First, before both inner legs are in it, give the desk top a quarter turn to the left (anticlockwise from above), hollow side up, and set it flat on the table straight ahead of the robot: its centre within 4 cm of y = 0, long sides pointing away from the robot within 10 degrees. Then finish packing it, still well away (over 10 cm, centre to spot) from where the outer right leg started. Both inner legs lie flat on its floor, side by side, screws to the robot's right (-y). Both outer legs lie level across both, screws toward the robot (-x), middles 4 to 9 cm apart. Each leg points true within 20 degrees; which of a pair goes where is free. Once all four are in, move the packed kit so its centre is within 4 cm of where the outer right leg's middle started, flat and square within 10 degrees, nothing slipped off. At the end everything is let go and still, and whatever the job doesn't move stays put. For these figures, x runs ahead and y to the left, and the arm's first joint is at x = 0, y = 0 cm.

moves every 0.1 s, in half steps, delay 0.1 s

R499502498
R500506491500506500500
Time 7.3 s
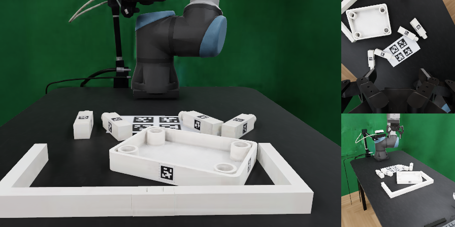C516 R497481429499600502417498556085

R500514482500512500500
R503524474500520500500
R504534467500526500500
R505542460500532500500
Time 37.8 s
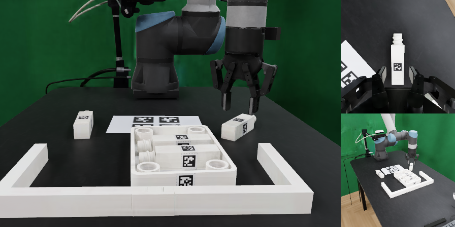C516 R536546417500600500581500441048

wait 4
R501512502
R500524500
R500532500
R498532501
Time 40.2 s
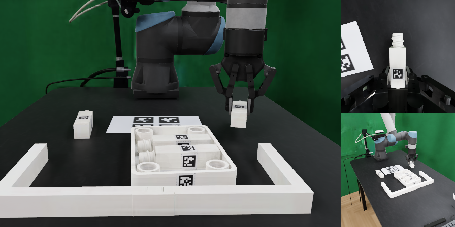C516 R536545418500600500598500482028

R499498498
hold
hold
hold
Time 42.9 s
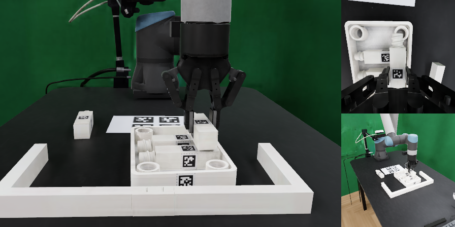C516 R513544381500600500599500511028

R499490503500500500514
R499478503500500500510
R501468502
R502466499498496501500
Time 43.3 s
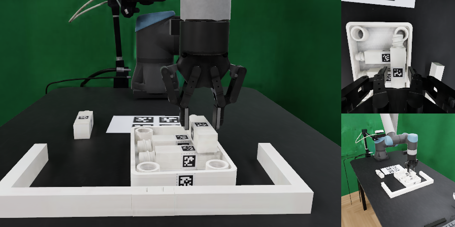C516 R512541382500600501599500511042

R502470499
R500474500498496501506
R500476500500498500506
R500484500500498500506
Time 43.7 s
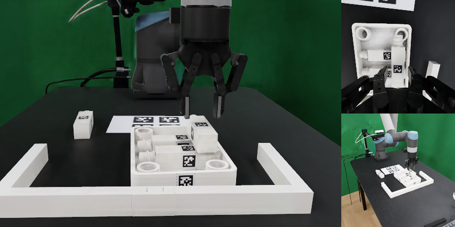C516 R513537382500600500599500513047

R502490499
R500496500
R500496500
R500496500
R502496499
hold
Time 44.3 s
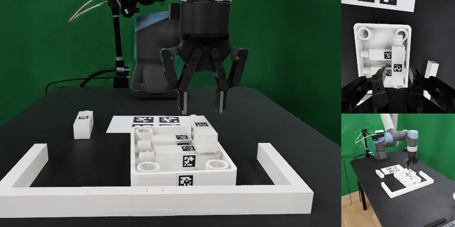C516 R513536381500600500599500513048

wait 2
R483500506
R435506518
R374516539
R325524565
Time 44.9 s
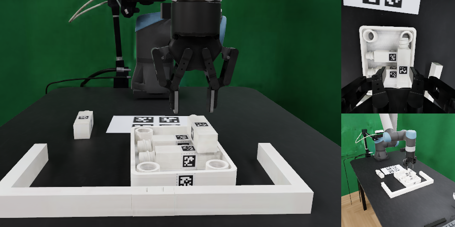C516 R502537384500600500599500513048

R303528594
R306532617
R330532630
R364530627
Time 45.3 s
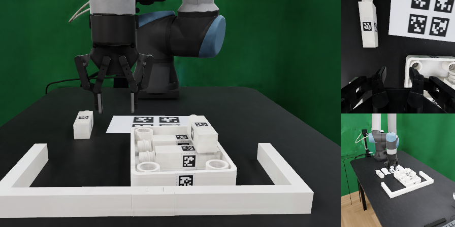C516 R468542404500600500599500513048

R403524607
R443518570
R476508532
R493504508
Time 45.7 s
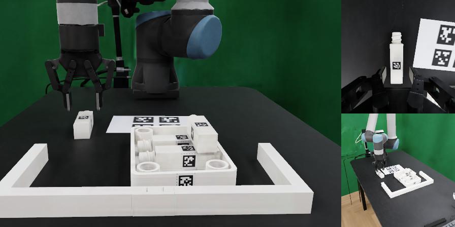C516 R455546419500600500599500513048

hold
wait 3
R501514502
R500524500
R500534500
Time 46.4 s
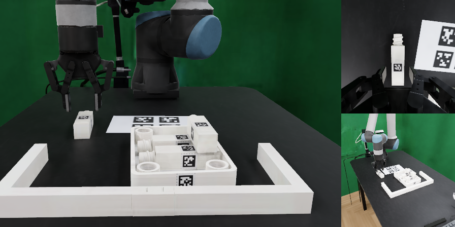C516 R454548419500600500599500513048

R500532500
R501530502
R501518502
R501514502
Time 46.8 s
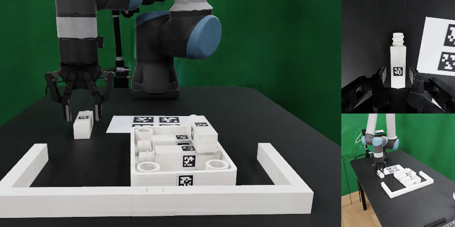C516 R454552419500600500599500513048

R501512502
R501508502500498500460
R501502502500498500460
R500496500500500500460
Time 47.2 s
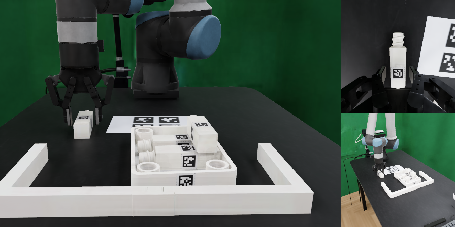C516 R454553419500600500599500514033

R500496500500500500467
R500486500500502500472
R500476500500502500472
R500466500500504500472
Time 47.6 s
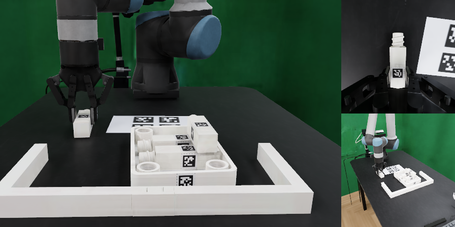C516 R455551419500600500599500513028

R500466500
R499464498500504500490
R499474498
R498484496
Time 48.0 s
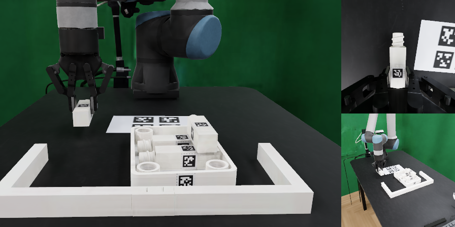C516 R455546419500600500599500511028

R499496498
hold
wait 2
R507496488
R526492454
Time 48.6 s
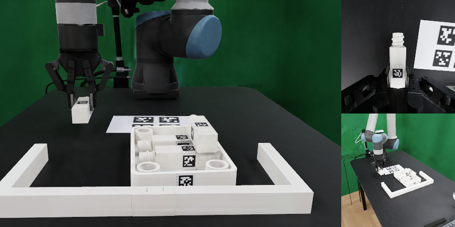C516 R455545418500600500599500511028

R559486411
R595486376
R630486361
R656490364
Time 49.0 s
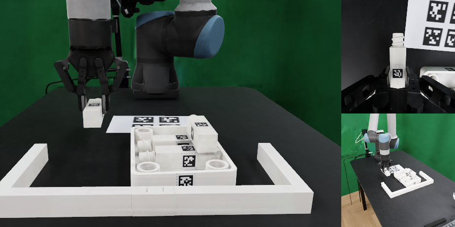C516 R470542399500600500599500511028

R665492382
R648498410
R603500446
R548502479
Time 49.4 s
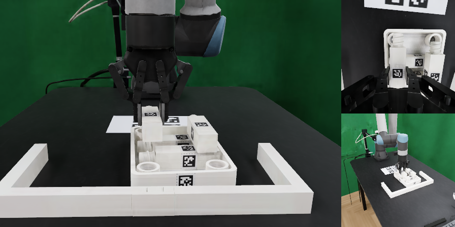C516 R496541380500600500599500511028

R512502497
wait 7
R500508500
R500514500
R500518500
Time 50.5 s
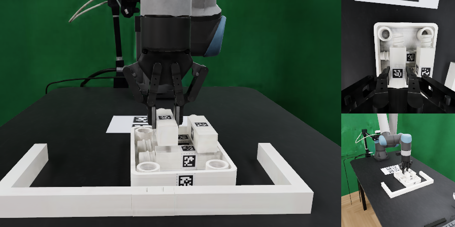C516 R498542380500600500599500511028

R500516500
R501510502500500500514
R501504502500500500514
R501488502500500500514
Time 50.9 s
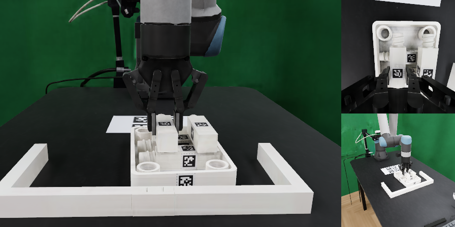C516 R498544380500600500599500511032

R501476502500500500510
R500466500
R500468500
R502468499500518500500
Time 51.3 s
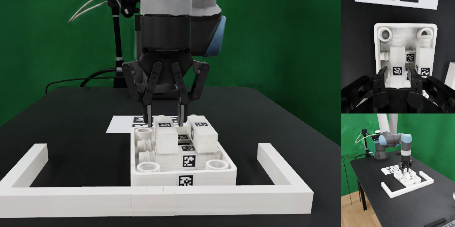C516 R498540380500600501599500511042

R500468500498534501500
R499474498498530501482
R499480498498512501482
R499488498500500500482
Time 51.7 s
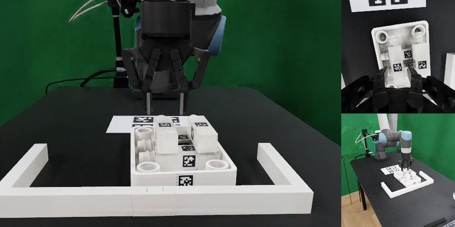C516 R498536380500600501600500496028

R500492500
R500494500
R500496500
R499496498
R499496498
hold
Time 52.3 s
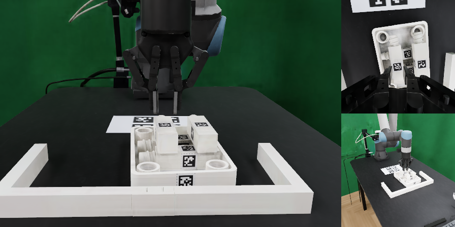C516 R498535380500600501600500496024

hold
R503500496500506500500
R503500492500514500500
R504502485500522500500
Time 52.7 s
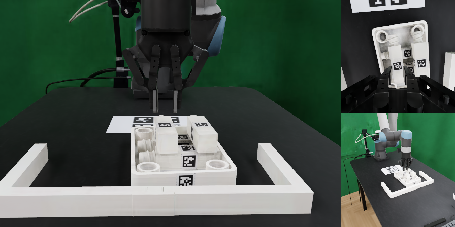C516 R498534379500600500600500492024

R505504482500528500500
R507506479500534500500
R508506476500540500500
R508506471500544500500
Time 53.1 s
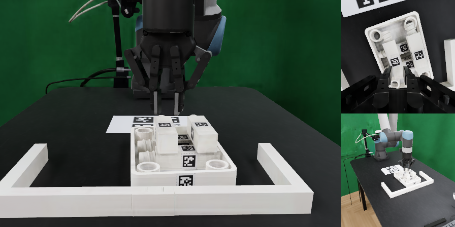C516 R499535376500600500596500472024

R509508469502546499500
R511510468502550499500
R513510467502552499500
R515510466500554500500
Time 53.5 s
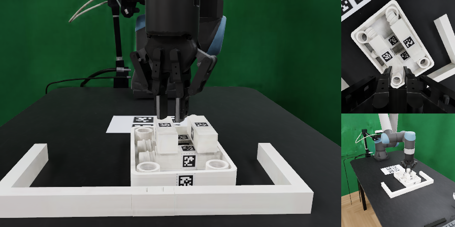C516 R500536370500600500583500444024

R515512466500554500500
R515512466500554500500
R515512466502554499500
R514512469502554499500
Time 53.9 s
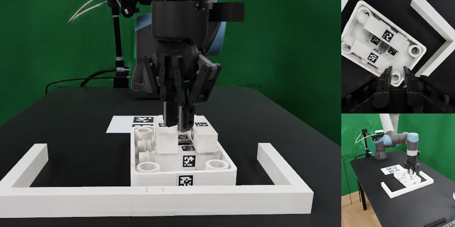C516 R503537363500600500558500419024

R515514471502550499500
R514512473500546500500
R514512473500542500500
R512512479500538500500
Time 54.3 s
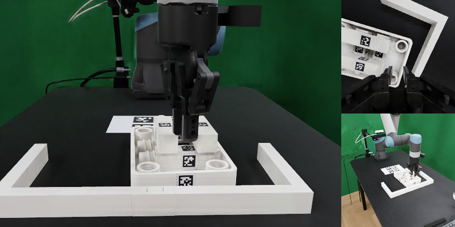C516 R505538358500600500531500405024

R510512480502534499500
R508510485502526499500
R507508488502520499500
R506508495500512500500
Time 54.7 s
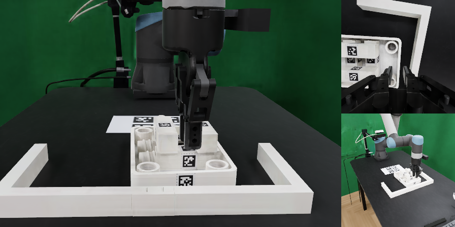C516 R506539355500600500513500401024

R505506497
R502506499
R502504499
R500506500
